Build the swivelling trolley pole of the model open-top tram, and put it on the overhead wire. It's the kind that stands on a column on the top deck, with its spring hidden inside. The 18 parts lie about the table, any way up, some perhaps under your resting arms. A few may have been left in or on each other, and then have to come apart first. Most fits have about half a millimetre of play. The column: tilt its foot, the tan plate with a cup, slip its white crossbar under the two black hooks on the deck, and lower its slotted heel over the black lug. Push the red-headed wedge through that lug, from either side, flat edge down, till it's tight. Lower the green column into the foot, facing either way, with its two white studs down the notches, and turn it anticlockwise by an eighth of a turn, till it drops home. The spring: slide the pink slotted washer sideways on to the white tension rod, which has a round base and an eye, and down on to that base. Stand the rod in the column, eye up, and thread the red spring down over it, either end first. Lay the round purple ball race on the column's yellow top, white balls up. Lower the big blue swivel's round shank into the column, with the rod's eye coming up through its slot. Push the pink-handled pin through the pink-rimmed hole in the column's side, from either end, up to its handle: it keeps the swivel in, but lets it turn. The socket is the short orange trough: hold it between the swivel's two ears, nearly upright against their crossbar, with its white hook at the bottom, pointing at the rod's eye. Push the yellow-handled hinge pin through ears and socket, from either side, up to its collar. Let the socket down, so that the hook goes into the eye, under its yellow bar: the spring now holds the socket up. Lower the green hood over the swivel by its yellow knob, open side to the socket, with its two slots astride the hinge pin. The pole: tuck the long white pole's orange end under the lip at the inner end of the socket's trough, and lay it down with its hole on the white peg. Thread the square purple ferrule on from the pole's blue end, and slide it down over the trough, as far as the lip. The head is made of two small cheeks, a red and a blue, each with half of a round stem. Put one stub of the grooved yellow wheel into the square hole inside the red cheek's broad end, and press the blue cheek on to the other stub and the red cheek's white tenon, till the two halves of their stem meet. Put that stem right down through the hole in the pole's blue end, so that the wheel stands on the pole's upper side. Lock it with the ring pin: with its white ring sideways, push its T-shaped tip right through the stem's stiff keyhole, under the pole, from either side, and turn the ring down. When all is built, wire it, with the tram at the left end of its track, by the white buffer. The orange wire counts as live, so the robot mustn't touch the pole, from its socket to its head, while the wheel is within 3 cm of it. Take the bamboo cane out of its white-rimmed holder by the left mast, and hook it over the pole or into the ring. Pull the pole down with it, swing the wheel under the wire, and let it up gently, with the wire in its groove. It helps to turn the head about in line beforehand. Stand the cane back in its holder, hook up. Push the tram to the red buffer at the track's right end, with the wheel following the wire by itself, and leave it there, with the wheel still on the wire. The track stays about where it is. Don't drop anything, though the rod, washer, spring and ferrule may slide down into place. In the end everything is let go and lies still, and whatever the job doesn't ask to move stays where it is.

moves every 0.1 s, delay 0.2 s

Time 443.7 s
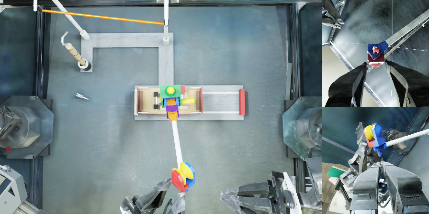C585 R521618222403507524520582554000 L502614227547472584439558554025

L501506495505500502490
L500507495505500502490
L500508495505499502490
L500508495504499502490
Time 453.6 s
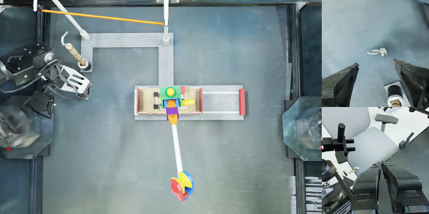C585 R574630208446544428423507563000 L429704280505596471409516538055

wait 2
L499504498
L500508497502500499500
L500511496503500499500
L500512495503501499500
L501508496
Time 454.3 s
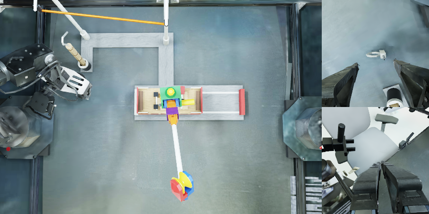C585 R574630208446544428423507563000 L429706279505596472409516537055

L501507497
L501507497
L501507497
L501507498
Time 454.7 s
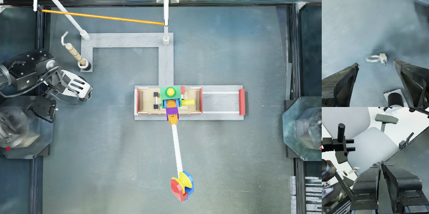C585 R574630208446544428423507563000 L429709278506596473409516538055

L501508497
L501508498
L501505498
L501502499
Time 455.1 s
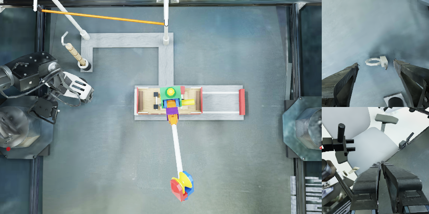C585 R574630208446544428423507563000 L429711277506596473408516537055

hold
hold
L501501499501502500460
L501500500501502499460
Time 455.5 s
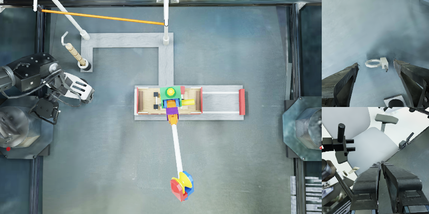C585 R574630208446544428423507563000 L429712277506596473408515537055

L500500499500502500460
L501500500500501500464
L500500500500500500464
L500500500500500500464
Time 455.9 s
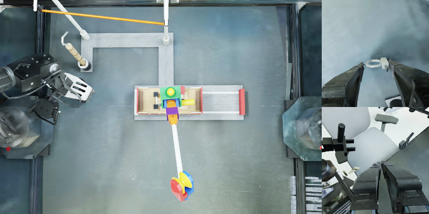C585 R574630208446544428423507563000 L429712277506596474409516538037

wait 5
R485502501497506497514 L500494500
R469506501493513494507 L500487500
R451511503488520491506 L501479500
R442515503485523490500 L502472502
R435517507482527490505 L510461498502510493490
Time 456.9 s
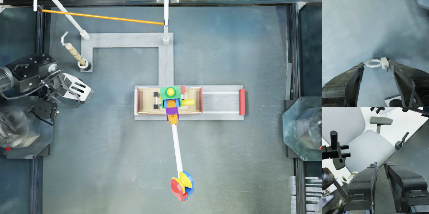C585 R567630209440542432430515570007 L428710276505596473409515539037

R433517507481528492500 L518452493502520486490
R435517508478528493506 L531449483501525479490
R436516509476528495500 L540449475499523476490
R440515511474527497506 L545450470498521474490
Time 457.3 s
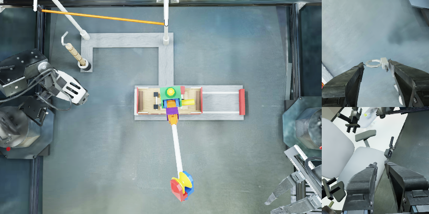C585 R545636211424536446460540582011 L432697274510596473418523553037

R443513511473526499505 L546450468497520473490
R451512512472525500507 L545449468497519473490
R470507508480516502505 L531464480498512482490
R471505507481514504500 L531464479499511482490
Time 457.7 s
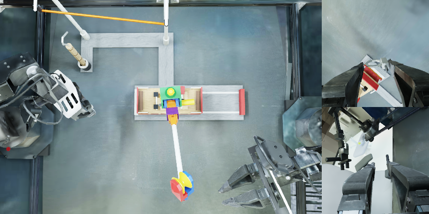C585 R523642215410527464491568573018 L446682263529589465446545571037

R467505508478515506505 L535457475499513478490
R463507512472519507500 L540448468499516473490
R464505513469519510506 L541444466498515471490
R466504512468518511500 L540442466498514471490
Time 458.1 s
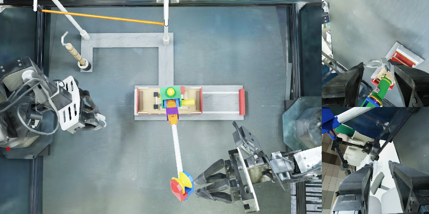C585 R511647219404517480505588548024 L456670254542580458472556578037

R468501512468517514500 L535446471498512474490
R469499512469517517500 L531451474498509477490
R472499514470517520500 L520468486498504486490
R474499513471517522500 L512481495499501493490
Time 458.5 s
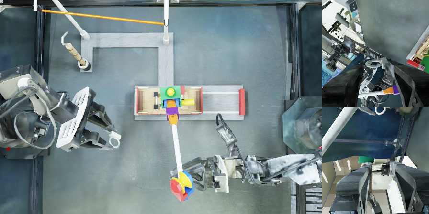C585 R498653225400503500503600507029 L468653243556564448505560580037

R477497513474516525500 L506489500499499497490
R480495513476516528500 L505491501
R485492511479515532500 L504492501
R488490509481514534500 L504491501
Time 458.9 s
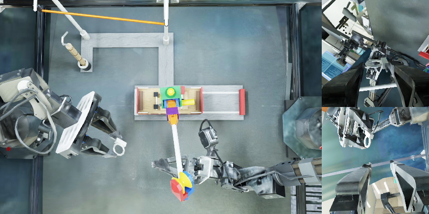C585 R488657231405483526476593473029 L471649240559560445512560579037

R489484507488509525500 L503493501
R488478506494504516500 L502496501
R492479503498501508500 L501498501
R497481503499500506500
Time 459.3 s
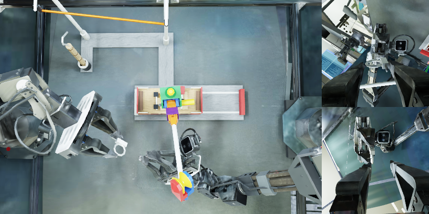C585 R482658235419463545445575462029 L472647240560559445513560579037

R500483501500500504500
R501483499500499504500
R501484499500499504500
R501484499500499503500
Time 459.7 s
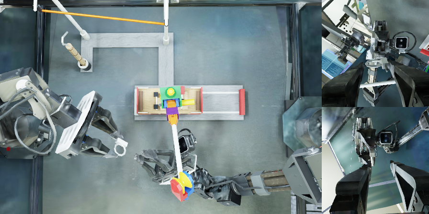C585 R480657236420461546442572462029 L472647240560558445513560579037

R502485499500499503500
R502487500
R501490500
R501495501
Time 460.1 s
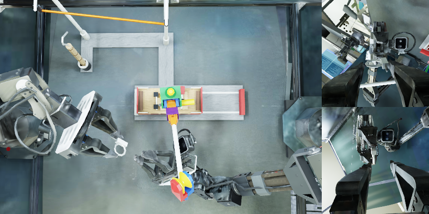C585 R480655235421460546442571461029 L472647240560558445513560579037

hold
hold
hold
R499498502500501500500
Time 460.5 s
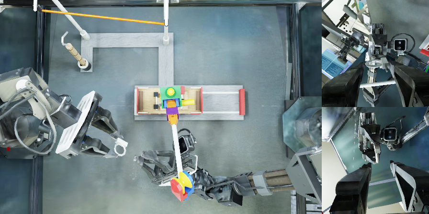C585 R480654236421459546441571461029 L472647240560558445513560579037

R496497504
R496497503499501501500
R495496503
R494496503498501501500
R495498503
R495499503
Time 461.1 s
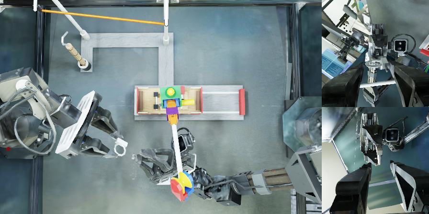C585 R479652237422458547440570462029 L472647240560558445513560579037

R494499503
R493498503
R493498503
R492498503
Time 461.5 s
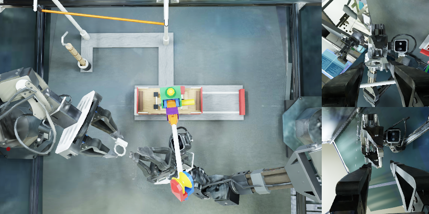C585 R478651238423458548439569461029 L472647240560558445513560579037

R492499503
R492499503
R492499503
R493499501
